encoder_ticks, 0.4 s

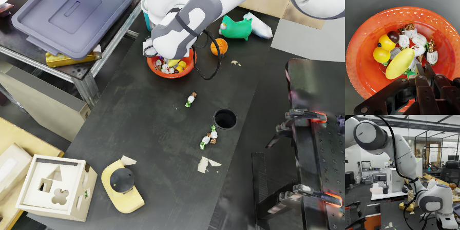R joints -26 64 -8 -87 3 155 55, 562 -390 67, 1 -12 -99, 100 3 0, 8. Camera 503 243 868, 2 -45 -89, -100 -7 1
1749,2779,1955,1055,2083,3816,2672,8

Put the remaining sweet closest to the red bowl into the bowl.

1740,2821,1966,1114,2091,3789,2676,0
